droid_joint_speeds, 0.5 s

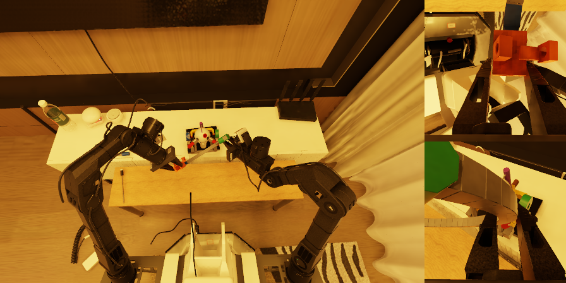R joints 37 87 -47 -45 0 -7, 413 -71 245, 73 61 -31, 58 -79 -17, 17. L joints -33 93 -104 67 -20 -45, 300 117 243, -14 -58 -80, 30 -79 53, 29. Camera 34 -14 982, 45 0 -89, -1 -100 0

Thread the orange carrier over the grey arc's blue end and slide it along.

[0.00, 0.00, 0.00, 0.00, 0.00, 0.00, 1.00, -0.01, 0.06, -0.06, 0.02, 0.03, -0.03, 1.00]
